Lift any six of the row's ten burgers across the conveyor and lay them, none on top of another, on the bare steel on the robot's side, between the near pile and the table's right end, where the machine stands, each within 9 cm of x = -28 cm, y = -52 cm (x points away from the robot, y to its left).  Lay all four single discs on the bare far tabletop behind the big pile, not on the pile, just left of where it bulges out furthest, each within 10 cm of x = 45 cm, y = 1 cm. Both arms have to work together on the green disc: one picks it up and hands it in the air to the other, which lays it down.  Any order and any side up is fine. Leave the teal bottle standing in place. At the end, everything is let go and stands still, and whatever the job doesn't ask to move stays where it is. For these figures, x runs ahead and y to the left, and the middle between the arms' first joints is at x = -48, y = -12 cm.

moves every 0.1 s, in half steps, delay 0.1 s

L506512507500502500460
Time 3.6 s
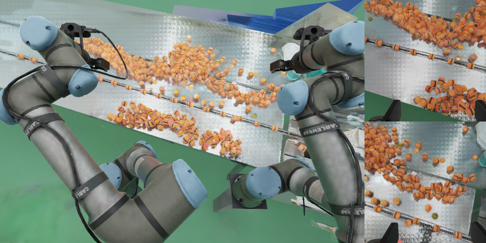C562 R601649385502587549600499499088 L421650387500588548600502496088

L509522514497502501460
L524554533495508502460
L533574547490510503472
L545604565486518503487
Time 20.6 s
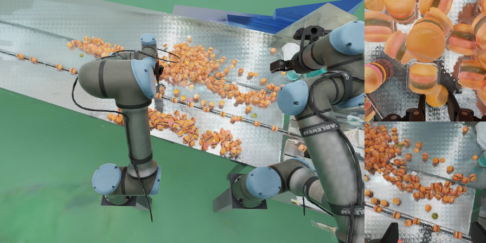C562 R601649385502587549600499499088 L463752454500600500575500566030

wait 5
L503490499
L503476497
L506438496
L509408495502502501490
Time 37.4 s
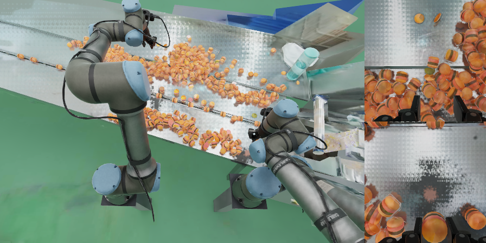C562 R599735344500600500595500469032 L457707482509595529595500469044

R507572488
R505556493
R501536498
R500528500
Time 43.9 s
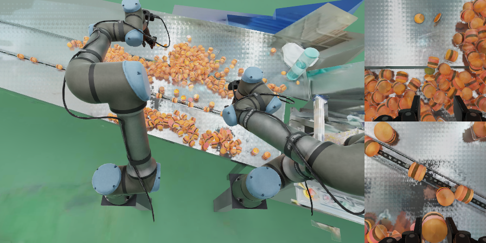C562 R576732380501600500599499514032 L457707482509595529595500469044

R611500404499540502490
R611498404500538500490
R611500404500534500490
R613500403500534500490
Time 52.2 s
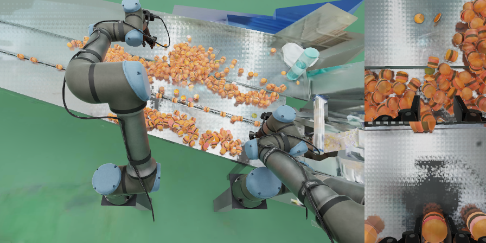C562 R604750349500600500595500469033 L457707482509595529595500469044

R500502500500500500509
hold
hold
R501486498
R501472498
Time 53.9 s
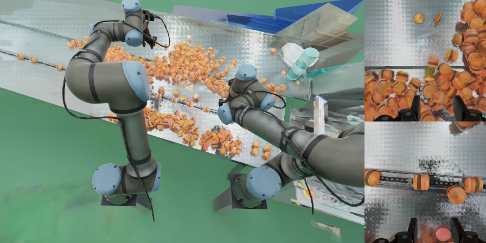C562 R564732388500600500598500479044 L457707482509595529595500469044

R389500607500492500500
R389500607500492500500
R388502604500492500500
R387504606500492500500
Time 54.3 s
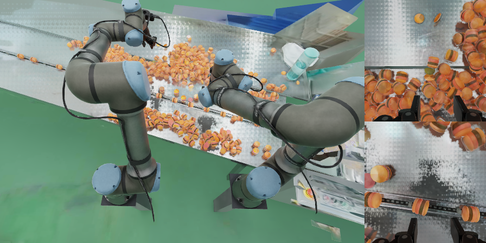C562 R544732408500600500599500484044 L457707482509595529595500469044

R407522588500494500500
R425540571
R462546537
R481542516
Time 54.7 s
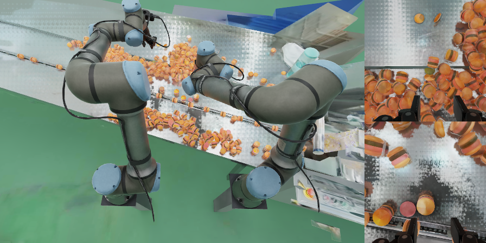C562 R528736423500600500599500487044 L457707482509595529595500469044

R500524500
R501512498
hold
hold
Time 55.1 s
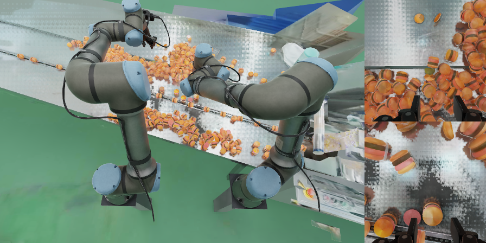C562 R527741424500600500599500487044 L457707482509595529595500469044

R500514500
R498526499
R498540499
R498546499
R500540500
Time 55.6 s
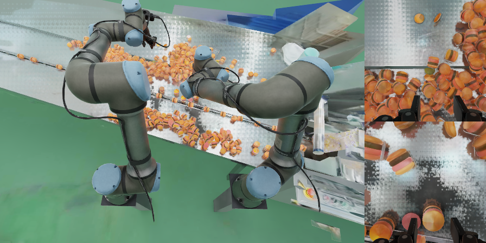C562 R527745424500600500599500487044 L457707482509595529595500469044

R500530500
R501516498500498500460
R501510498500498500460
R500504500500498500460
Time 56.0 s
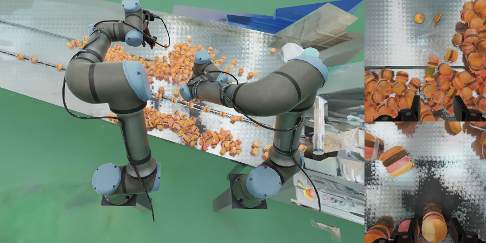C562 R527750424500600500599500488038 L457707482509595529595500469044

R498502499498500499469
R498502499498500499469
R500502500500500500469
hold
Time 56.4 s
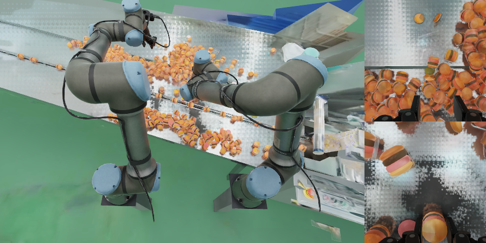C562 R527750424500600500599500488031 L457707482509595529595500469044

R500488500
R500476500
R501440498
R503412497
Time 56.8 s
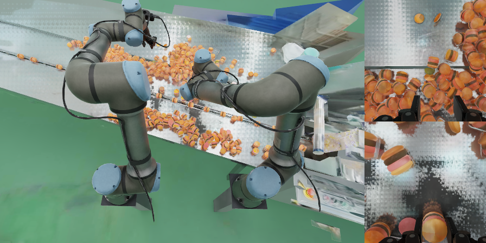C562 R527748424500600500599500488031 L457707482509595529595500469044

R540408470500502500490
R573424445500504500490
R606460421500506500490
R612480417500506500490
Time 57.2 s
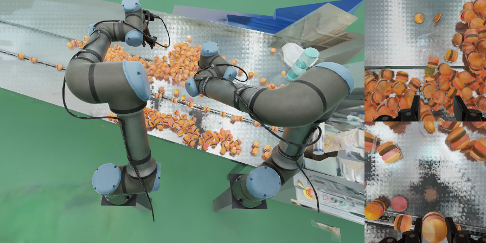C562 R535733417500600500599500487031 L457707482509595529595500469044

R618498413500506500490
R618498413500508500490
R616500412500508500490
R615498414500508500490
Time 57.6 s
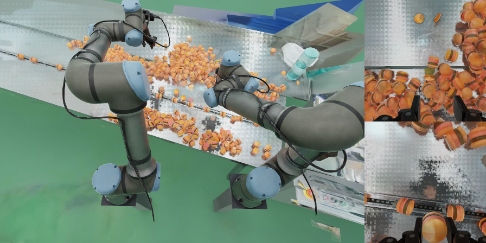C562 R556732401500600499598500482031 L457707482509595529595500469044

R615498414502508501490
R618498413500508500490
R619500411500508500490
R618498413500508500490
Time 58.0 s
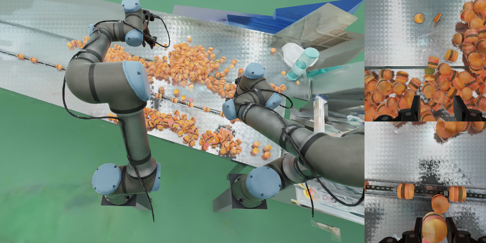C562 R578732386500600500597500477031 L457707482509595529595500469044

R616500412500508500490
R616500412500508500490
R616500412501506498490
R618500413501506498490
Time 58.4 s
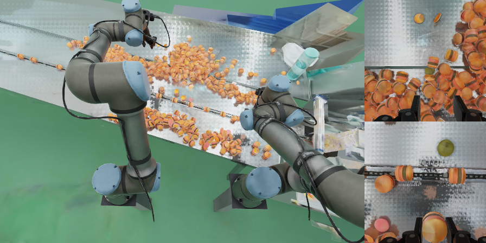C562 R599732370500600500596500472031 L457707482509595529595500469044

R612518417500506500490
R606536421
R567562449
R534574473
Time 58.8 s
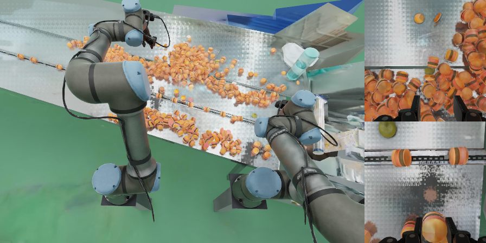C562 R618736355500600500595500469031 L457707482509595529595500469044

R507570494
R503554497
R500534500
R501526498
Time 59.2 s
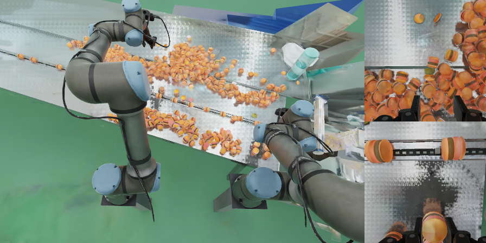C562 R621747353500600500595500469031 L457707482509595529595500469044

R501512498500502500514
R501506498500502500513
R500500500500502500513
R500500500500500500510
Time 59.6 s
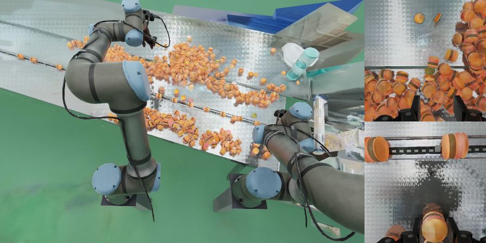C562 R621750353500600500595500469040 L457707482509595529595500469044

hold
hold
R500486500
R500472500
R496434505501498498500
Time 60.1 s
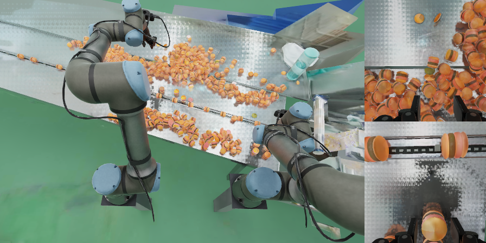C562 R621748353500600500595500469044 L457707482509595529595500469044

R491408507501496498500
R448410533501486498500
R410436555500478500500
R376470576500470500500
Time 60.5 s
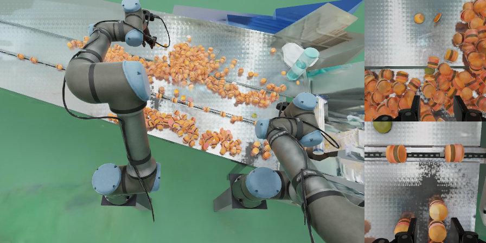C562 R616735356500600500596500473044 L457707482509595529595500469044

R373486577500468500500
R368500579500462500500
R370500580500460500500
R370500580500456500500
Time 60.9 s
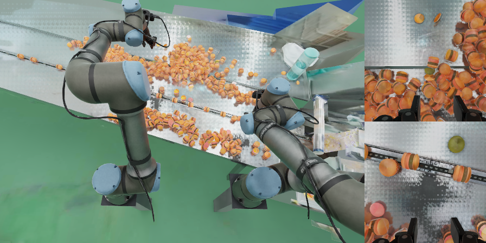C562 R593732370500600500600500495044 L457707482509595529595500469044

R371500578500456500500
R368500579500454500500
R368500579500454500500
R370500580500452500500
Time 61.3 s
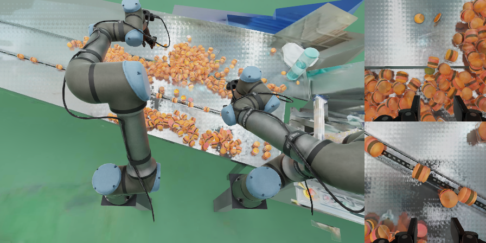C562 R569732385500600500597500523044 L457707482509595529595500469044

R371500578500452500500
R370500580500454500500
R368500579500456500500
R371500578500458500500
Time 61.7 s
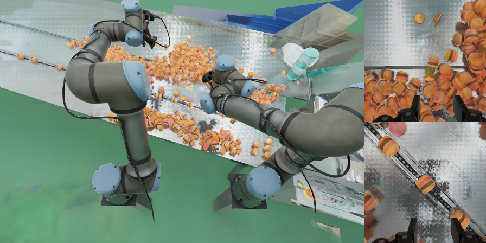C562 R545732399500600500586500550044 L457707482509595529595500469044

R369500575500460500500
R371502576500464500500
R371504578500468500500
R393522565500476500500
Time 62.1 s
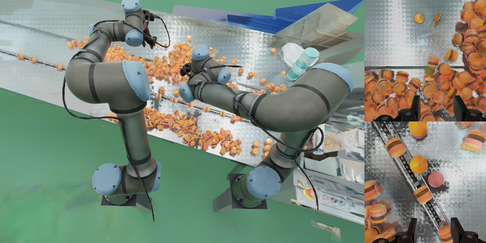C562 R521732413500600500572500570044 L457707482509595529595500469044

R414540550500482500500
R456548526500492500500
R480542512
R500524500
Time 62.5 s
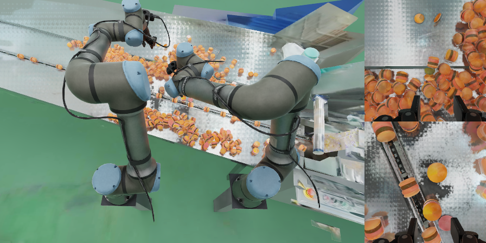C562 R507738421500600500564500577044 L457707482509595529595500469044

R501512498
hold
hold
R500514500500494500500
R497526501500488500500
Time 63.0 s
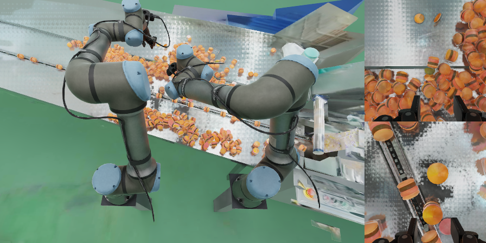C562 R508741421500600500564500577044 L457707482509595529595500469044

R497542501500488500500
R497546501
R500540500
R500530500
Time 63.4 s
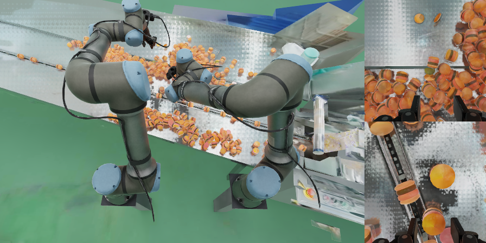C562 R507747422500600500560500580044 L457707482509595529595500469044

R500516500500500500460
R500508500500500500460
R500502500500500500460
R500500500500500500469
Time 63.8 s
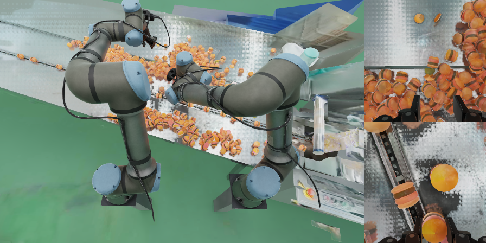C562 R507750422500600500560500580032 L457707482509595529595500469044

R500500500500500500469
R500500500500500500469
R500488500
R500476500
R503438499
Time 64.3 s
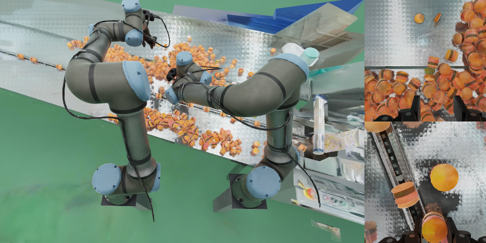C562 R507750421500600500560500580032 L457707482509595529595500469044

R503410499500502500490
R540406475500514500490
R577424451500524500490
R614458429500534500490
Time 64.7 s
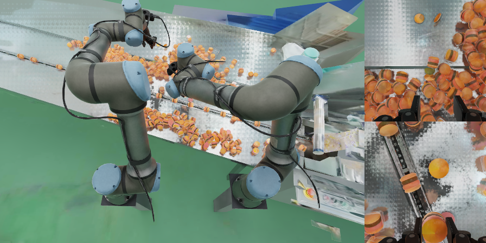C562 R511736419500600499564500577032 L457707482509595529595500469044

R619480426500536500490
R624496424502542501490
R622496423502544501490
R622496423502548501490
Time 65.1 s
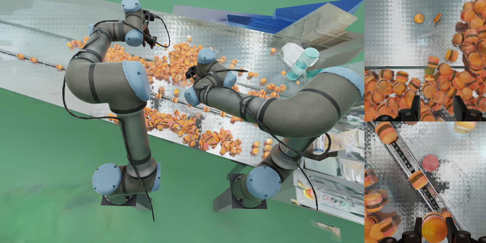C562 R533732405500600500580500560032 L457707482509595529595500469044

R622498423500550500490
R622498423500552500490
R622498423500552500490
R623498422500550500490
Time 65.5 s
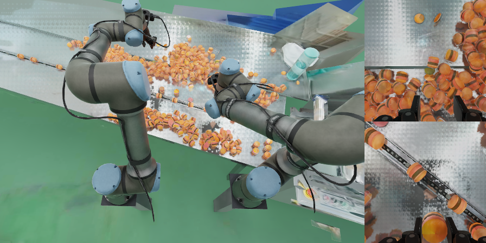C562 R555732391501600500595500532032 L457707482509595529595500469044

R623498422500550500490
R623498422500548500490
R622498423502548501490
R623498422502544501490
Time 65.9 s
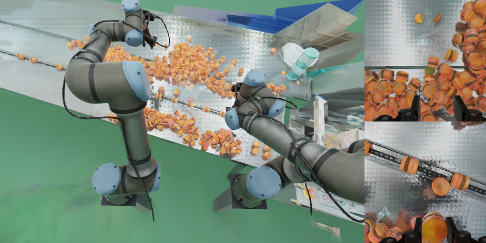C562 R578732377501600500600499501032 L457707482509595529595500469044

R623498422500542500490
R617518426500536500490
R611536430500532500490
R571562455500520500490
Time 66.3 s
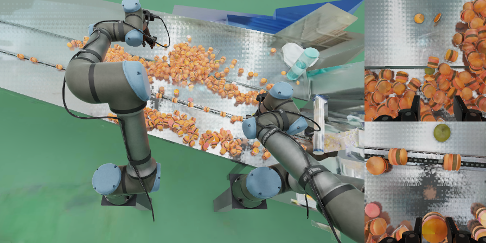C562 R600734363500600500597499476032 L457707482509595529595500469044

R537572478500512500490
R507568494
R503552497
R500532500
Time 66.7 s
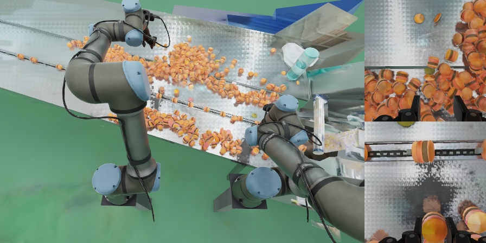C562 R607746358500600500595500469032 L457707482509595529595500469044

R500526500
R500512500500500500514
R500506500500500500513
R500500500500500500513
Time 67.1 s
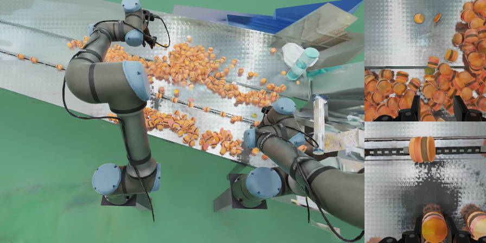C562 R607750358500600500595500468033 L457707482509595529595500469044

R500500500500500500509
hold
hold
R500486500
R500470500
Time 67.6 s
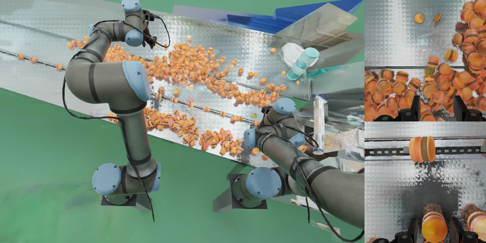C562 R607750358500600500595499468044 L457707482509595529595500469044

R501432509500498500500
R502404518500496500500
R505410569502488501507
R509436613502482501507
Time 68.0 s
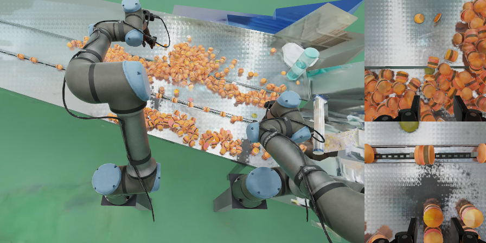C562 R607738360500600500595499470044 L457707482509595529595500469044

R511474648500476500507
R511490653500476500500
R512520629500480500500
R510538605500486500500
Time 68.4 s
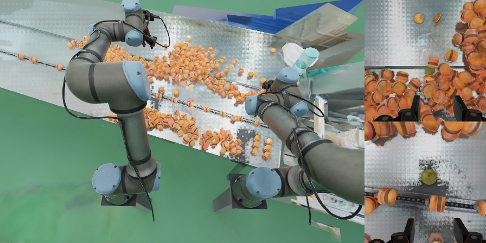C562 R609733385500600500599500484051 L457707482509595529595500469044

R505546553500494500500
R503542525
R502524501
R502510501
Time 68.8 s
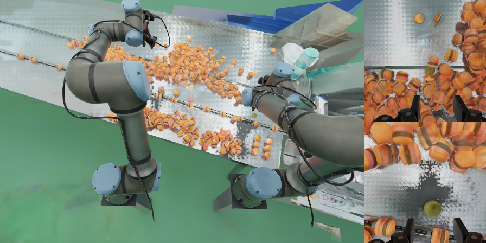C562 R609740395500600500599500488051 L457707482509595529595500469044

hold
hold
R500516500
R502532501
R500550500
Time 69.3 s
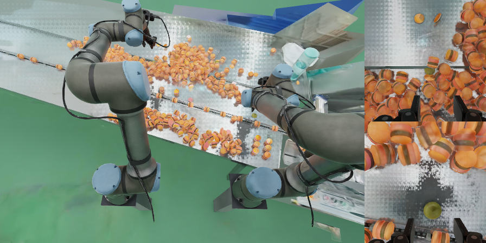C562 R609742395500600500599500488051 L457707482509595529595500469044

R500556500
R501548498
R500536500
R500518500
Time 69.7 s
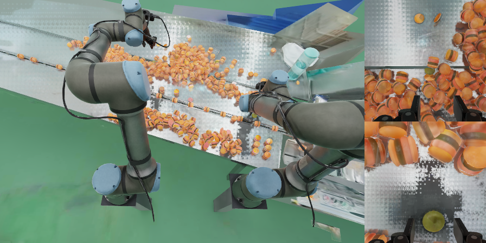C562 R610751395500600500599500488051 L457707482509595529595500469044

R500510500
R500502500500500500460
R500500500500500500460
R500500500500500500460
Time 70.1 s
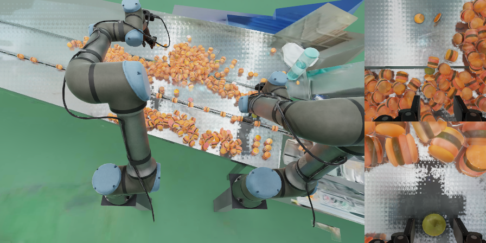C562 R610752395500600500599500488043 L457707482509595529595500469044

R500500500500500500466
R500500500500500500470
R500500500500500500470
R500488500500500500470 L507498494497500497500
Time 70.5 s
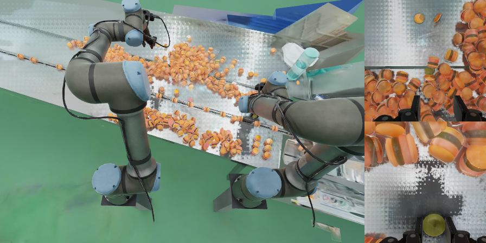C562 R610752395500600500599500488030 L457707482509595529595500469044

R500474500 L514494486495498496500
R500434500 L533484466485496490500
R499406502 L548476450476492484500
R489374506508500507490 L571468429459488473500
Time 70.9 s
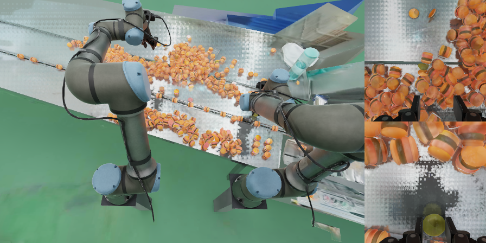C562 R610746395500600499599500488030 L460706478513596523595494470044

R477362510513500516490 L584464417449484465500
R436372520528498533490 L591460411437480458500
R405392529536498540490 L589464410430478455500
R374422536547500551490 L585464415428476454500
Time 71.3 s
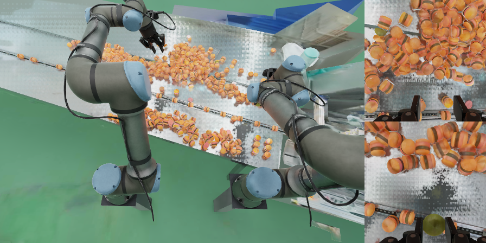C562 R603723397487599510598514489030 L475700462534594493593466487044

R366436540549500556490 L584464417428476453500
R360446540555500562490 L582464416428476453500
R360444540556498565490 L584462417428478453500
R365450537553498562490 L589468417430478455500
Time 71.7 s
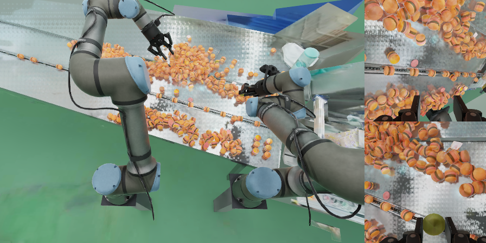C562 R578710405455579540587550500030 L491693446562568461578441523044

R411468523534498539490 L558482450457486472500
R420470522529500535490 L562486447457486472500
R445476515520500525490 L538492470474494483500
R410468522531498536490 L567496451463490475500
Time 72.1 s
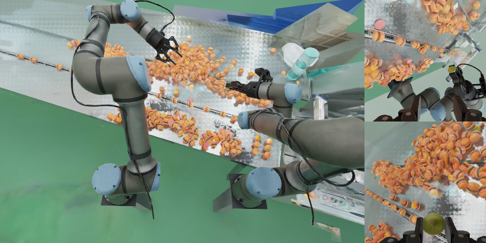C562 R561703410436552556570570515030 L503689436578540451562438549044

R441478513521500523490 L539502477483494489500
R410468522529500535490 L568504454469490479500
R411464525526500532490 L563506460479494488500
R387458531530498533490 L580510450482494486500
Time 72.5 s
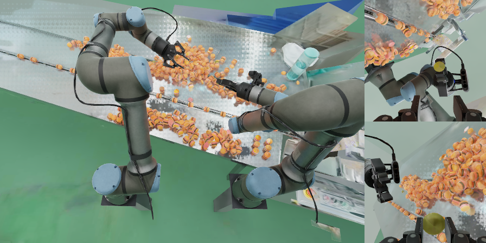C562 R544697414427524564552580530030 L515689427585519450551442564044

R425470522518500520490 L553512469495498496500
R447480514510500513490 L537506478
R478492506504500506490 L516502491
R490496503 L508500497
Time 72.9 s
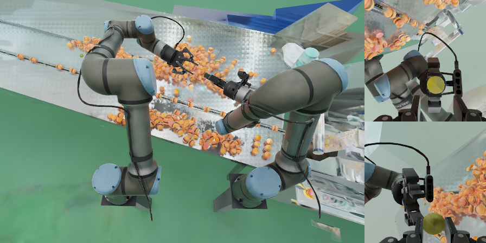C562 R533693417425511565545581537030 L523690423585516451549443566044

hold
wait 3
L509502495
L517504489
L535508482
